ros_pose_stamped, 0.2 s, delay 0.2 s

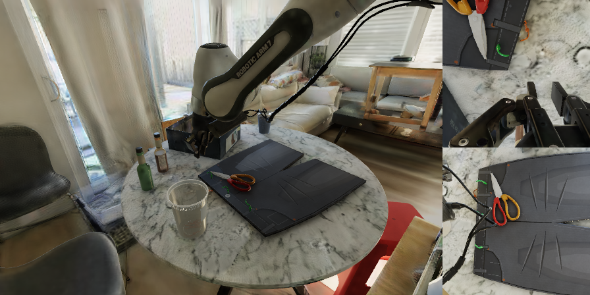R 673 190 171, 28 2 -96, -25 97 -5, 24. Camera 112 516 515, 72 -53 -45, -61 -79 -3
pose: {position: {x: 0.6728, y: 0.1901, z: 0.1707}, orientation: {x: -0.126, y: 0.982, z: -0.007, w: 0.142}}
gripper: {position: 0.0243}

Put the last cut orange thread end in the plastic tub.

pose: {position: {x: 0.6795, y: 0.1847, z: 0.0988}, orientation: {x: -0.071, y: 0.978, z: 0.016, w: 0.194}}
gripper: {position: 0.0242}
